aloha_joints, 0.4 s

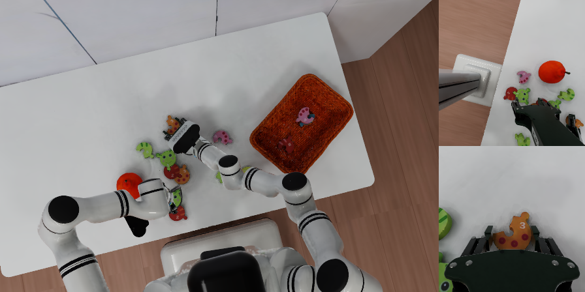R joints 57 124 29 36 6 -15 65, 472 61 18, 58 42 -69, 59 -81 0, 50. L joints -72 -87 -13 -94 -76 57 -14, 254 116 73, 0 0 -100, 97 26 0, 63. Camera 198 -24 1417, 13 -3 -99, -22 -97 0
[-1.265, -1.522, -0.221, -1.647, -1.327, 0.999, -0.248, 0.99, 0.996, 2.167, 0.503, 0.636, 0.101, -0.263, 1.140, 0.78]

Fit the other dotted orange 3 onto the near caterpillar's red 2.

[-1.265, -1.522, -0.221, -1.647, -1.327, 0.999, -0.248, 0.99, 0.992, 2.160, 0.505, 0.640, 0.100, -0.257, 1.127, 0.61]
